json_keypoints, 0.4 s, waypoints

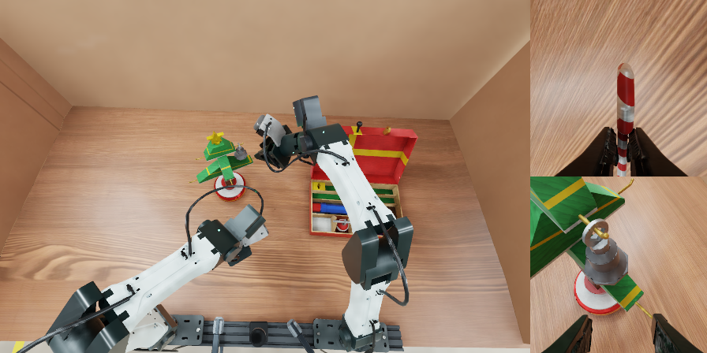R 455 7 223, 21 75 -63, 94 -34 -10, 39. L 227 75 91, 25 1 -97, -83 -52 -21, 5. Camera 54 -19 862, 45 2 -89, 3 -100 -1
{"right": {"points": [429.8, -83.1, 298.6, 427.2, 16.6, 225.7, 482.0, -3.3, 220.1]}, "left": {"points": [197.7, 73.6, 206.9, 216.9, 68.1, 88.0, 237.4, 81.1, 93.2]}}

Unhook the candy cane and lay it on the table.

{"right": {"points": [431.7, -70.1, 311.5, 422.3, 31.7, 242.0, 480.8, 19.7, 242.2]}, "left": {"points": [189.2, 2.0, 145.2, 215.5, 25.3, 30.0, 229.5, 37.5, 37.4]}}
